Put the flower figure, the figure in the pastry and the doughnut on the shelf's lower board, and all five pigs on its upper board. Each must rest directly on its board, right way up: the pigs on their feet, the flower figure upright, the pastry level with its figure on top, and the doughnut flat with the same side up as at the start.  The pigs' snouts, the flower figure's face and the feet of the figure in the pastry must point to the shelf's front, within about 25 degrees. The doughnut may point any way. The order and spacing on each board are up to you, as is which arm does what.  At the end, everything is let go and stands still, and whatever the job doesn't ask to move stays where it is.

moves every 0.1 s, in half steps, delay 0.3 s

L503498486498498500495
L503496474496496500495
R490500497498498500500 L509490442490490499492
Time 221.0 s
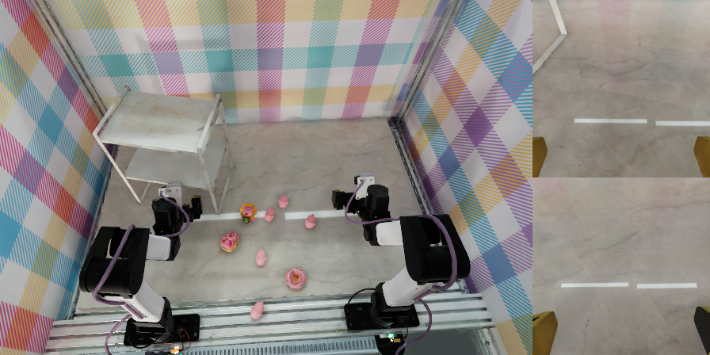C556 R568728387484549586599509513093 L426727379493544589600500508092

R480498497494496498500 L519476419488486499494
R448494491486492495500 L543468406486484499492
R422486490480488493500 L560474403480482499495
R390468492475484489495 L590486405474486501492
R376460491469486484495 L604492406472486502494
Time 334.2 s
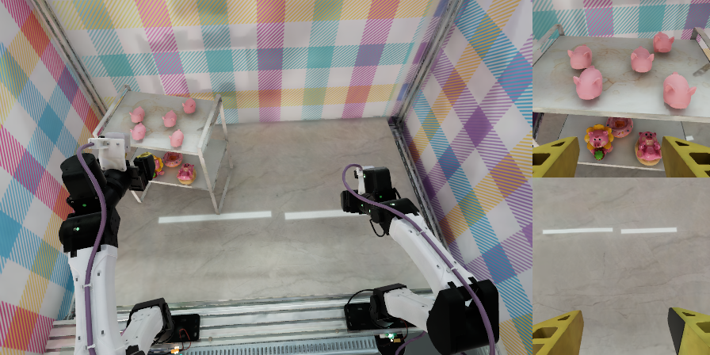C556 R565708368495578563600500508057 L417650357507528596600499493052

L511516477510520501500
L517508491506518500500
L514508499504516500500
L512510503500512498500
L506512504498510498500
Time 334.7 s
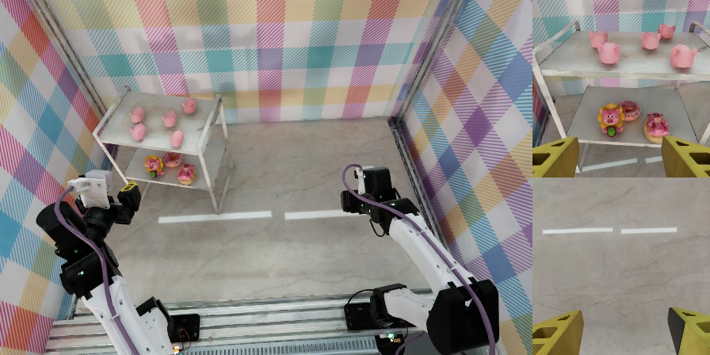C556 R565708368495578563600500508057 L414653346511518598599500489052

L504512504498506498500
L502512504498506498500
L502512504
L500510504
L498506504
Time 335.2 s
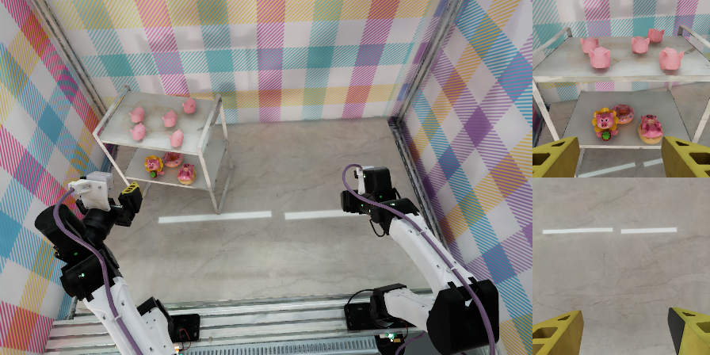C556 R565708368495578563600500508057 L415653346515517597599501485052

L496506504
L496504504
L498504502
hold
hold
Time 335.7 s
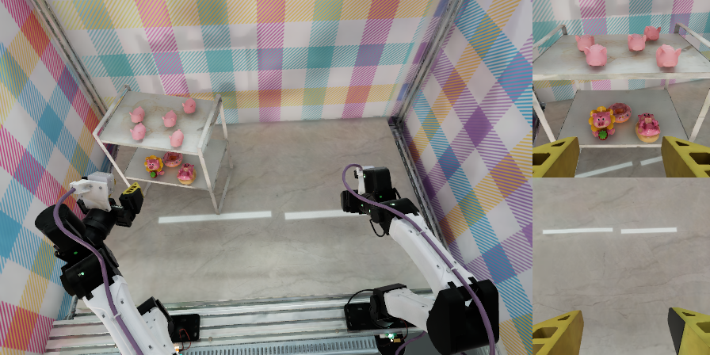C556 R565708368495578563600500508057 L415654346516518597599500484052

hold
hold
hold
hold
hold
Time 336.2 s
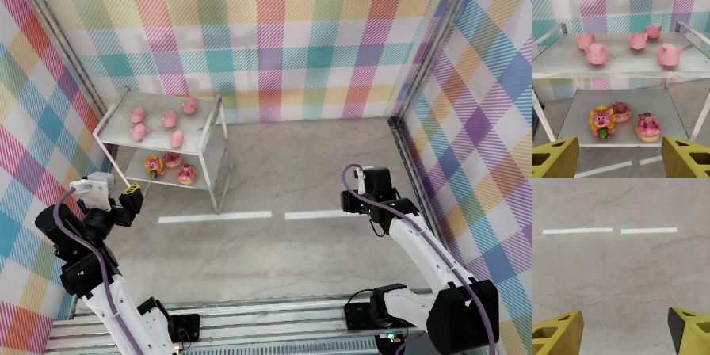C556 R565708368495578563600500508057 L415654346516518597599500484052

hold
hold
hold
hold
hold
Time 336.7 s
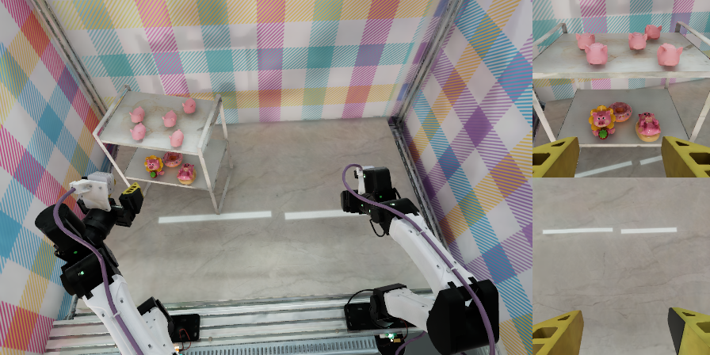C556 R565708368495578563600500508057 L415654346516518597599500484052

hold
hold
hold
hold
hold
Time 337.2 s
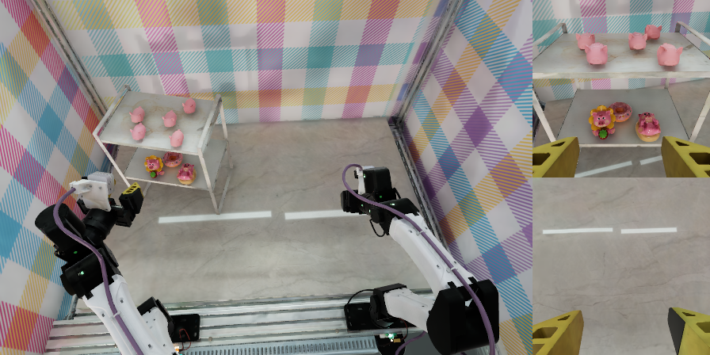C556 R565708368495578563600500508057 L415654346516518597599500484052

done
